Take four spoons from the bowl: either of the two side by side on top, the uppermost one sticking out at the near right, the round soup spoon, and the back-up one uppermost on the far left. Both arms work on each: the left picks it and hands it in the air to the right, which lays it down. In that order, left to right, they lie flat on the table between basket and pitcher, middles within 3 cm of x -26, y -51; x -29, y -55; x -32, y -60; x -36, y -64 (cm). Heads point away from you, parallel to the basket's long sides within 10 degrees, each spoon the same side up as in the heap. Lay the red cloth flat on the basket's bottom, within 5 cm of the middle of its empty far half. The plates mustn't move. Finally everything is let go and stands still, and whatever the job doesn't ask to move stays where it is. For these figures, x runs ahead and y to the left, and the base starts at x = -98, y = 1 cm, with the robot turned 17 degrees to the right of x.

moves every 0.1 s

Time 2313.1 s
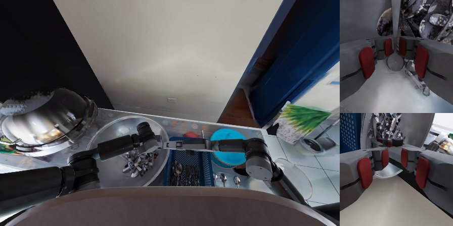C550 R495659319424559525436426481032e603625246 L468715335500599513400499503021e428600278 E500550

hold
hold
R500501500500500500505
hold
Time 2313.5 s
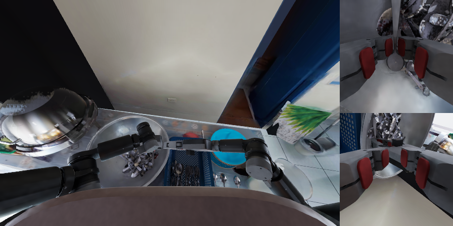C550 R495659319424559525436426481029e603625246 L468715335500599513400499503021e428600278 E500550

hold
hold
hold
hold
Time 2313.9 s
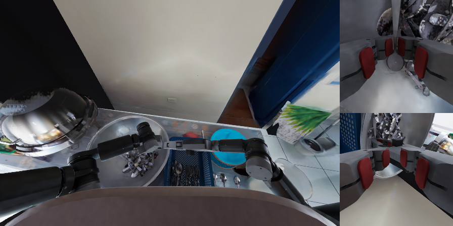C550 R495659319424559525436426481027e603625246 L468715335500599513400499503023e428600278 E500550

hold
R501500500500500500507 L500501499
hold
hold
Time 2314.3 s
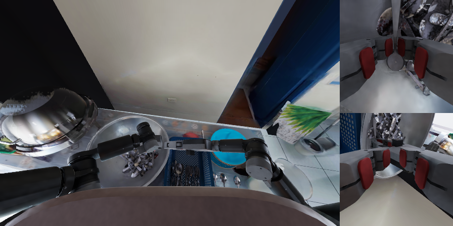C550 R495659319424559525436426481026e603625246 L468715335500599513400499504020e428600278 E500550

L500501500
hold
L500501500
L500502500
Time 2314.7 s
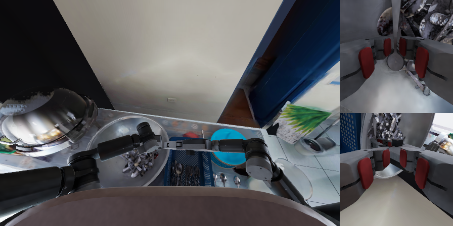C550 R495659319424559525436426481030e603625246 L468715335500599513400500504025e428600278 E500550

R500500500500500500505
hold
hold
R499501500500500500507
